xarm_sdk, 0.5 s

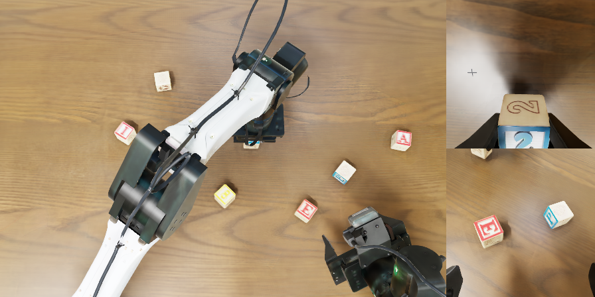R 181 -201 101, 77 25 -59, 42 -89 17, 89. L 374 -39 33, -1 2 -100, 1 -100 -2, 30. Camera 37 20 914, 34 0 -94, 0 -100 0
right.set_servo_cartesian([180.5, -200.8, 100.9, 164.4, -52.2, 37.9])
right.set_gripper_position(850)
left.set_servo_cartesian([374.3, -39.3, 32.9, -178.7, 0.3, 0.7])
left.set_gripper_position(283)

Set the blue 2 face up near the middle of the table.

right.set_servo_cartesian([180.5, -200.8, 101.0, 164.4, -52.2, 37.9])
left.set_servo_cartesian([373.8, -40.4, 25.8, -179.1, 1.1, 1.3])
left.set_gripper_position(185)
